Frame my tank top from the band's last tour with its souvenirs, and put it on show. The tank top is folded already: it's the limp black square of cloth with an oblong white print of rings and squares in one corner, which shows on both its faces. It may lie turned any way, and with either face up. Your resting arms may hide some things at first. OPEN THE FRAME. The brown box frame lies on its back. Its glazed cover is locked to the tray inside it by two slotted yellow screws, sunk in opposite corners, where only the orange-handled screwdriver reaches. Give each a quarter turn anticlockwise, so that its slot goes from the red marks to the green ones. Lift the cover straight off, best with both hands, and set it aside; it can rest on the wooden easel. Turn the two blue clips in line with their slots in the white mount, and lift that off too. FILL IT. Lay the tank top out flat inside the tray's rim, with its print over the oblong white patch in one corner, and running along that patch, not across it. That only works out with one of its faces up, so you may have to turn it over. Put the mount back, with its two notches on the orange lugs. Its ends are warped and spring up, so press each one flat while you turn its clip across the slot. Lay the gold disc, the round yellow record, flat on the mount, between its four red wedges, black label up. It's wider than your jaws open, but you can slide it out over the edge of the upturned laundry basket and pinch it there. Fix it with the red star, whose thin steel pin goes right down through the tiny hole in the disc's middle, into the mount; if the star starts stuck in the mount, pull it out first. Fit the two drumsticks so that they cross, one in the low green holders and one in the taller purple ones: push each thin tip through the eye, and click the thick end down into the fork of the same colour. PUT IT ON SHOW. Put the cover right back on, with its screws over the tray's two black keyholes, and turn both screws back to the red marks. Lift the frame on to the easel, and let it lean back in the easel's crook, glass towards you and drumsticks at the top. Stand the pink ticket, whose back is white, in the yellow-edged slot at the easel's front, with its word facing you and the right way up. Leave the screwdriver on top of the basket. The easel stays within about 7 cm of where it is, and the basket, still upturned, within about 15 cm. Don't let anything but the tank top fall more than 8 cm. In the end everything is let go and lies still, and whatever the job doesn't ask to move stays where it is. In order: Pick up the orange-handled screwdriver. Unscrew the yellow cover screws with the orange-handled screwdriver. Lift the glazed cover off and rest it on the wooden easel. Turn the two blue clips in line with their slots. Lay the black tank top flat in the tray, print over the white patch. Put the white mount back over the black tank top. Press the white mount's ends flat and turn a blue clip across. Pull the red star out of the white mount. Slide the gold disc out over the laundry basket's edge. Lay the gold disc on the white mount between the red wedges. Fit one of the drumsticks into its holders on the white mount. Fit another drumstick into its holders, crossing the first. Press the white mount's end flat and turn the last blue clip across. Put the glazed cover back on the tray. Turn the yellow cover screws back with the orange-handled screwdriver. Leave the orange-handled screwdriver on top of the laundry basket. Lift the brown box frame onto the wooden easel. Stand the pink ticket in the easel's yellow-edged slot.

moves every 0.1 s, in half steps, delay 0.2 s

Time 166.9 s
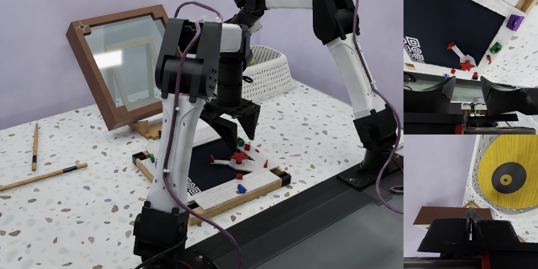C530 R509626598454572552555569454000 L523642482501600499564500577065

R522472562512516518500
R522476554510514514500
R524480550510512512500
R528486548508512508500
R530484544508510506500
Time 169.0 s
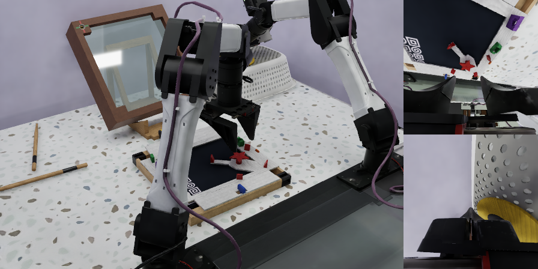C530 R515632615454565560538576447000 L523642482501600499564500577065

R498482498
R498482498
R498482498
R498482498
R500486496
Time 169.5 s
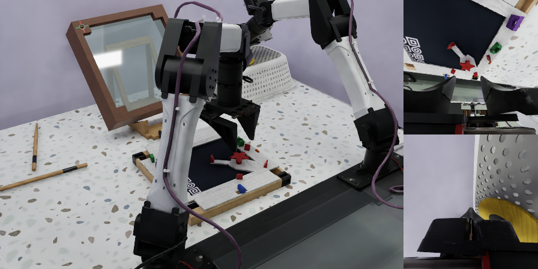C530 R516631615454565561537576447000 L523642482501600499564500577065

R500488496
R502492498
hold
R502508498
R500512498
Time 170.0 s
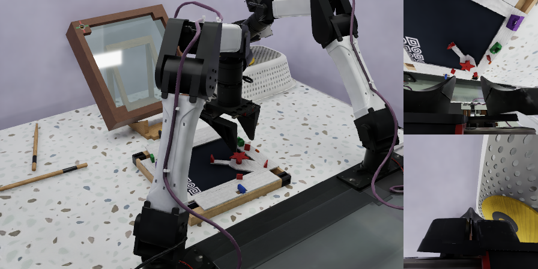C530 R516628616454563562537578449000 L523642482501600499564500577065

R500510498
R500510498
R500510498
R500510498
R500510498
R500510498
R500510498 L504522502502500500500
R500510498 L508544506504498498500
R502510498 L506556502
R502510498 L504558496
R502508498 L504546496500498500500
R500510498 L504540496498498500500
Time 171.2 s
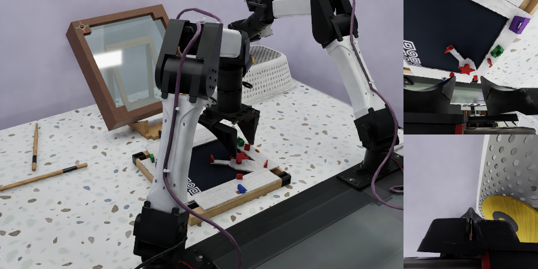C530 R516628616454563562537578449000 L523647482501600499564500577065

R500508498 L502530496
R500508498 L502526492
R502508500 L502524490
R500508500 L500524488494500502500
R500506500 L500522488494500502500
